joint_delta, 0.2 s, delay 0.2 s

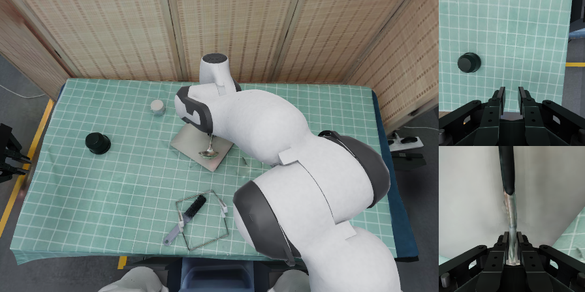R joints 32 38 -8 -99 15 124 -22, 544 31 57, -24 3 -97, -14 -99 1, 10. L joints 11 -30 25 -142 11 115 74, 322 493 323, 4 -3 -100, -100 2 -4, 19. Camera 164 6 885, 36 0 -93, 2 -100 1

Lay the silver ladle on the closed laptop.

R497513504503502510497490
